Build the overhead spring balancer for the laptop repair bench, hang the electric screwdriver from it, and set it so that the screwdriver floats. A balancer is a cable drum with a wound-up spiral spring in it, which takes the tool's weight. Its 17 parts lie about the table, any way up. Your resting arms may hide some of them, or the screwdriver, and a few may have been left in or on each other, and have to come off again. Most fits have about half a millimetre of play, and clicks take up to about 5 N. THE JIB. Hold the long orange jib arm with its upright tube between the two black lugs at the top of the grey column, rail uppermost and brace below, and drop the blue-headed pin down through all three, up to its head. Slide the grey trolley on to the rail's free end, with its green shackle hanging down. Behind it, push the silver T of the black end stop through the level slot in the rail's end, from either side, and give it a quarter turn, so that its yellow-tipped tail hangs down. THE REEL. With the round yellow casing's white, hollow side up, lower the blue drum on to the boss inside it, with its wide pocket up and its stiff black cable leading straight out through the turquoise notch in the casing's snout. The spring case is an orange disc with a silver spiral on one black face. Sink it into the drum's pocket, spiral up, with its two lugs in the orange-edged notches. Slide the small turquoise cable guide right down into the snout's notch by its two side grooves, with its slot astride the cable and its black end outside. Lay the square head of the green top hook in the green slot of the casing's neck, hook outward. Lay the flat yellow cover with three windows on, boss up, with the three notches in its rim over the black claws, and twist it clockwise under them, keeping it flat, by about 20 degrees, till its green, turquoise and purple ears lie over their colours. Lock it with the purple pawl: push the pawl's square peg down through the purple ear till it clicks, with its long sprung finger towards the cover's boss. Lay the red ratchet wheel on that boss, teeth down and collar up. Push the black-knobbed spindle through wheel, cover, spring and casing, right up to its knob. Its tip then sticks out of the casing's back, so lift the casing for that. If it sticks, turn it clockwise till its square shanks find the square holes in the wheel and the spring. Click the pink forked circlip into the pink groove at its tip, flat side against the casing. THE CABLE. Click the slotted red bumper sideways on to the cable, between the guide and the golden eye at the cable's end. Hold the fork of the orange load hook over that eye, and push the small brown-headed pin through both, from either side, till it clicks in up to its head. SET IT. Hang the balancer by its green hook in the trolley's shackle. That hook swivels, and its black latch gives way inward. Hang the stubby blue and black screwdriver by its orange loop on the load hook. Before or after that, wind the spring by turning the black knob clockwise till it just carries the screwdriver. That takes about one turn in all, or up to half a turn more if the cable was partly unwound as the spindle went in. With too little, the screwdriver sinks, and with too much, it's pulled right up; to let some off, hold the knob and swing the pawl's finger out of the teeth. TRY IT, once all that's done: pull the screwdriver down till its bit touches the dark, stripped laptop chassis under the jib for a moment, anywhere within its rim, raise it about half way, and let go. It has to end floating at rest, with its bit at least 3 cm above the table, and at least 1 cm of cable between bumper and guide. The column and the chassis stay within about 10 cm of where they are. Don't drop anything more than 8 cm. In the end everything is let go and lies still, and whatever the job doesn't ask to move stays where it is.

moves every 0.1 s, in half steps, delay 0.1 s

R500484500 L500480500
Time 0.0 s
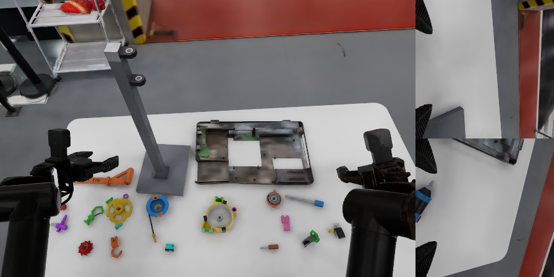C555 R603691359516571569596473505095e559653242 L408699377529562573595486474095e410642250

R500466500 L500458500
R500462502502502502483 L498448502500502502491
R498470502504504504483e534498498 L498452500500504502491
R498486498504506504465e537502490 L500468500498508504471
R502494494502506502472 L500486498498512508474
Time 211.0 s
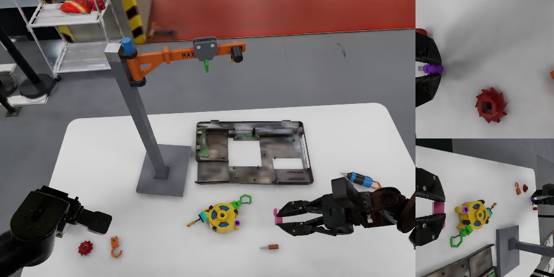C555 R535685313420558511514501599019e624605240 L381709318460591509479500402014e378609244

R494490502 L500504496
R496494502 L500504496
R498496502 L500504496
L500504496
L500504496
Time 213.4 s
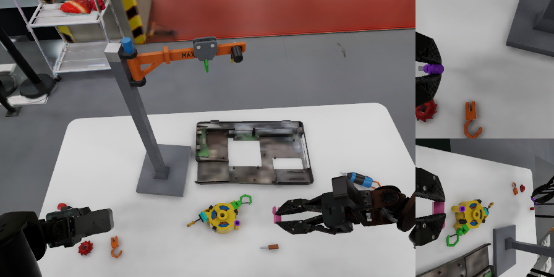C555 R535684314419557511514500599019e624605240 L409694318498590543519543412014e371598230

L560490499513484471490
L562488499513484471490
L570490497511484469490
L568490499509482468490
L572490499509482468490
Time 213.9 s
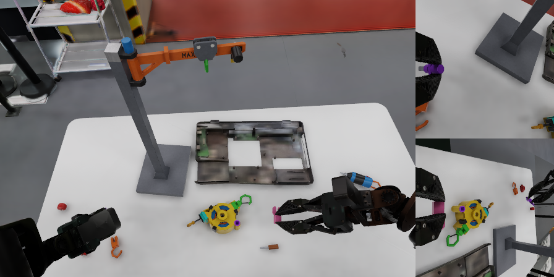C555 R535684314419557511514500599019e624605240 L425692318514582555545544423014e370596228

L574490499508482468490
L548494496503490480490
L548492498505490482490
L564488501507484476490
L560494495503490480490
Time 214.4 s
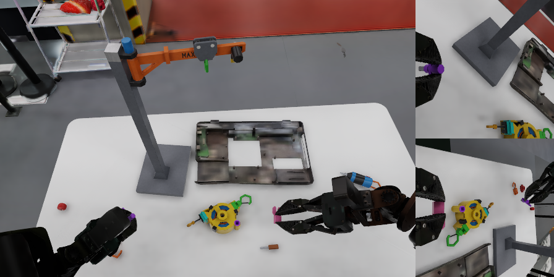C555 R535684314419557511514500599019e624605240 L440689319523574563565537433014e371600228

L556494497501488482490
L566490499503484478490
L568490497503488478490
L564492497503486482490
L570492497505482482490e528566503
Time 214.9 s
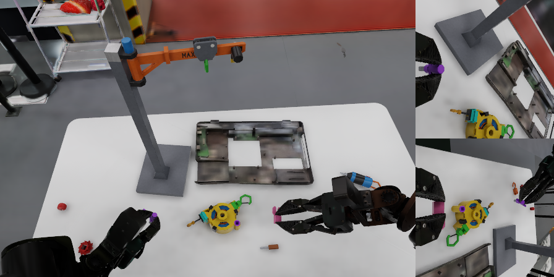C555 R535684314419557511514500599019e624605240 L455687318527567569578526444014e374609230

L578492496503484480490e532572502
L574492495503482480490
L574488499505482482490
L578490496505482484490
L548496496502490490490
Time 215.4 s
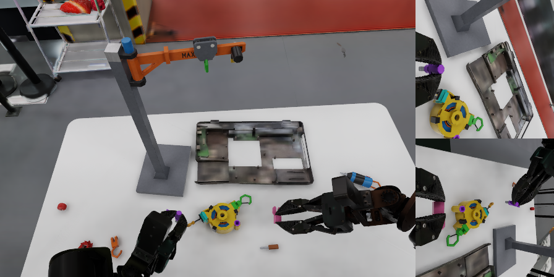C555 R535684314419557511514500599019e624605240 L473685318524560576590516459014e383626232

L550496496504490490490
L558492503508482490490
L582492492507482484490
L550496494502490490490
L548498496504488492490
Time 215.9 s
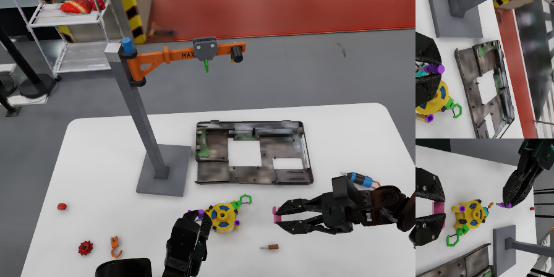C555 R535684314419557511514500599019e624605240 L487683318519554582596509472014e397640232

L558492503508482490490
L580494492509482486490
L546496494504488492490
L542504494504492494490
L542502502508488494490
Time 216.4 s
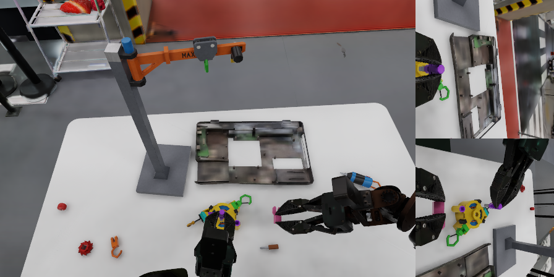C555 R535684314419557511514500599019e624605240 L500681318511547587599503486014e413650231

L550506494506488492490e567530473
L540506496506490492490e559524471
L522506497502494496490
L510512498
L506514500502498498490
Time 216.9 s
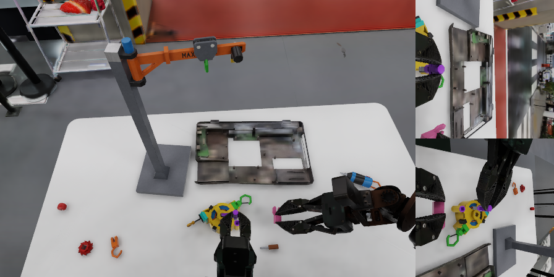C555 R535684314419557511514500599019e624605240 L508682318506542590600499494014e424656227

L506516500
L506516498
L506514500502498500490
L506514500e515506487
L508514498
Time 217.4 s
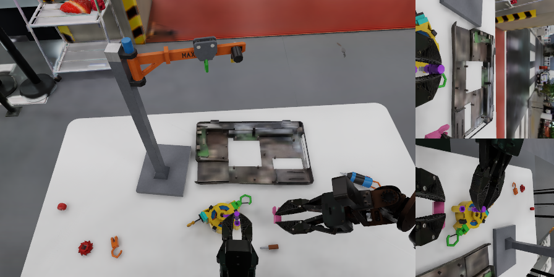C555 R535684314419557511514500599019e624605240 L510686318505541591600499495014e426656226

L502508500
hold
hold
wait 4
L500504500
L498508500
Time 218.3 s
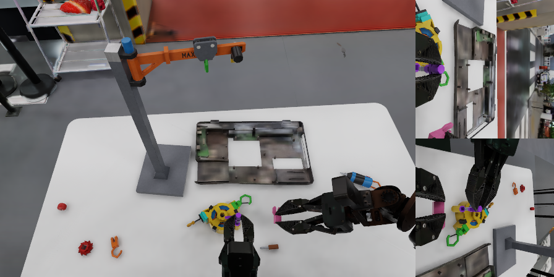C555 R535683314419557511514500599019e624605240 L510688318505541591600498495014e428657225

L498512500
L498512500
L498512498
L498512498
L500510498
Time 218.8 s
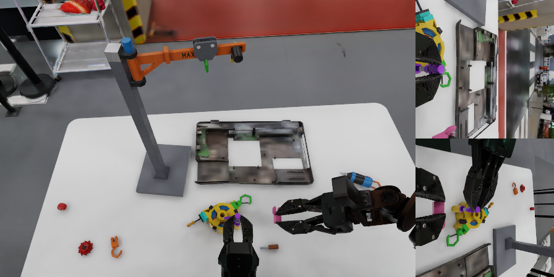C555 R535683314419557511514500599019e624605240 L510690318505541591600498495014e428657224

L500508498
L500504496
L500502496
L502502498
hold
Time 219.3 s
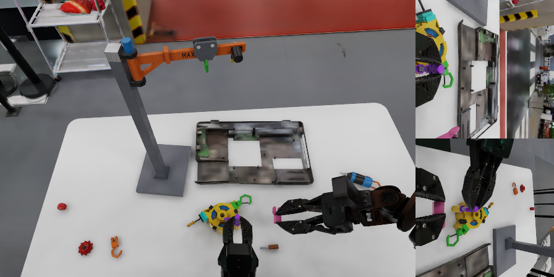C555 R535683314419557511514500599019e624605240 L510691318505541591600498495014e428657224

L500502498
hold
hold
L500502500
L500508500
L500514500
L500510500e498498508
L500504500e498498510
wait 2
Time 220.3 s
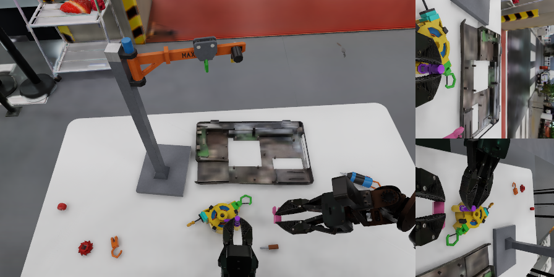C555 R535683314419557511514500599019e624605240 L510693318505541591600498495014e428657225

hold
L500506502
L500512502
L500512500
L500512500
L500514496
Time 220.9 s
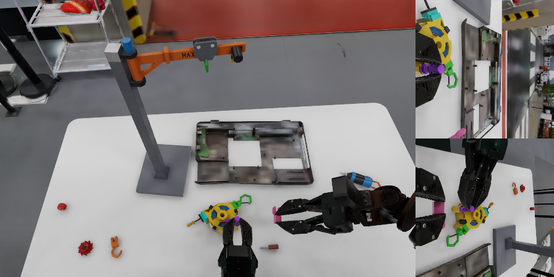C555 R535683314419557511514500599019e624605240 L510695318505541591600498495014e428657225

L498514494496500502490
L498512494
L498514492
L496516492
L496518492e496498508
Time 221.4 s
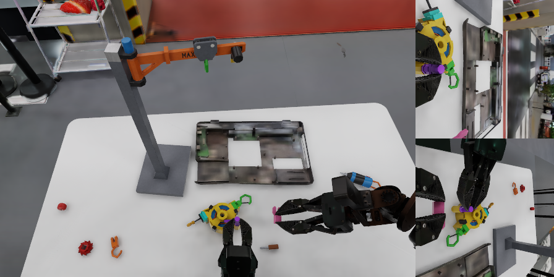C555 R535683314419557511514500599019e624605240 L510696318505541591600498495014e428657225

L498514494e496498510
L500508496
L500504496
L500502498500500500490
hold
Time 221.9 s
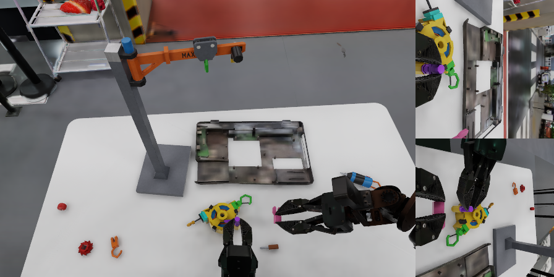C555 R535683314419557511514500599019e624605240 L510696318505541591600498495014e427656226

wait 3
L498508496498500502490
L498512494
L496518492496500502490
L494522490494500504490
L494524490494500504490
L495526488494500504490
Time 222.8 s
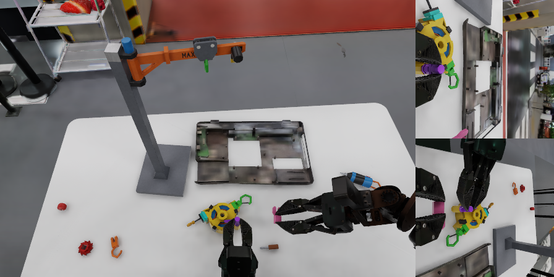C555 R535683314419557511514500599019e624605240 L510696318505541591600498496014e428657226

L495526488494502504490
L495526488494502504490
L496518492496500502490
L498510496
L498504498498500500490
L500500500
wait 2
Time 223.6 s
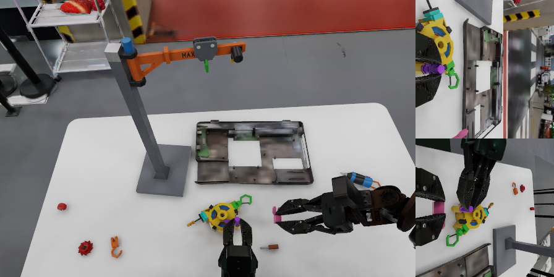C555 R535683314419557511514500599019e624605240 L510696318505541591600498495014e427657226

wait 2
L500502498500500500514
L500502498500500500513
L500500500500500500511
L500498500502500498505
hold
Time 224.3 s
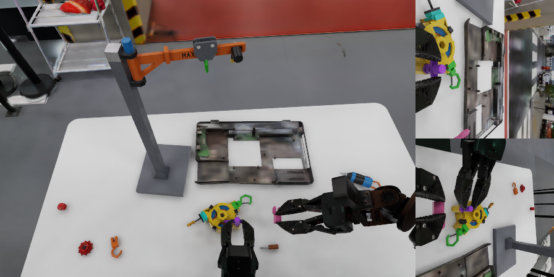C555 R535683314419557511514500599019e624605240 L510696318505542591600498495025e427657226

hold
hold
L500494498
L500488496
L499470486
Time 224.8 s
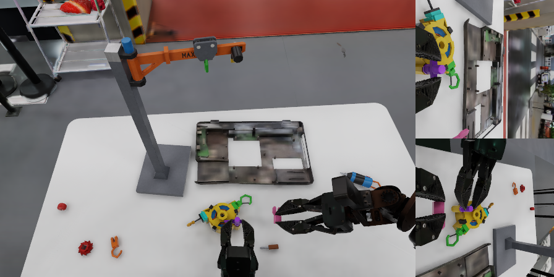C555 R535683314419557511514500599019e624605240 L510695317505541591600498495025e427656226

L497456476
L471462483494496500500
L444474495488490497500
L427482513490488498500
L427492517490488498500e473494477
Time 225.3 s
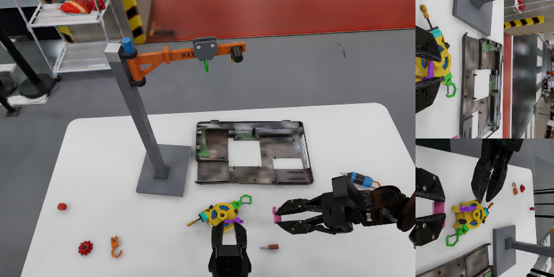C555 R535683314419557511514500599019e624605240 L502688314501546589600498500025e422655224

L425500516488488499500e477496473
L447500512492490498500
L445496515492490498507
L437500513488488497507
L423496520490486500505e481492487
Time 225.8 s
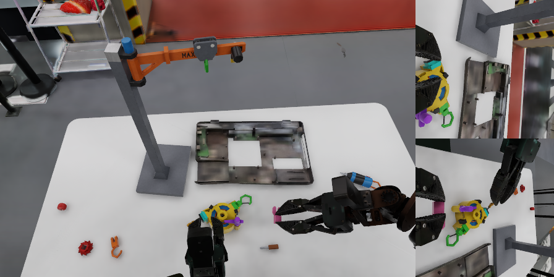C555 R535683314419557511514500599019e624605240 L487688317494555584600497509028e416653221

L449498514494492500500e493498484
L447498514492490498500
L437500513488488497500
L423496520490486500500
L447496516494492500500
